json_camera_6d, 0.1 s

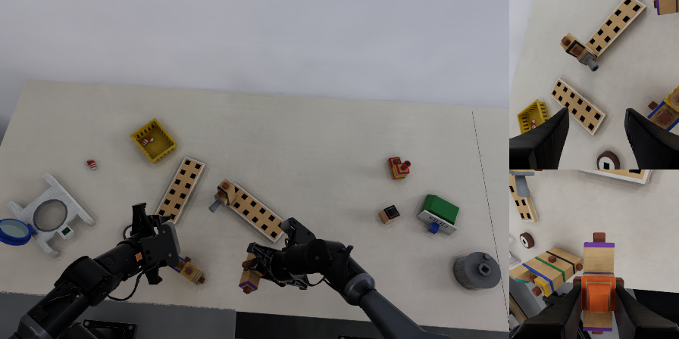R 12 225 821, -58 27 77, 73 60 33, 31. L -188 136 781, 34 -17 92, 16 98 12, 56. Camera 966, 0 -39 -92
{"right": {"position": [0.012, 0.225, 0.821], "rotation": [0.373, -0.752, 0.544, 0.728, 0.600, 0.331], "gripper": 0.031}, "left": {"position": [-0.188, 0.136, 0.781], "rotation": [0.924, -0.109, -0.365, 0.164, 0.979, 0.123], "gripper": 0.056}}

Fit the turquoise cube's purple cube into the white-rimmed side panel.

{"right": {"position": [-0.010, 0.206, 0.795], "rotation": [0.476, -0.586, 0.656, 0.553, 0.779, 0.294], "gripper": 0.000}, "left": {"position": [-0.155, 0.152, 0.773], "rotation": [0.903, 0.254, -0.347, -0.195, 0.961, 0.196], "gripper": 0.055}}
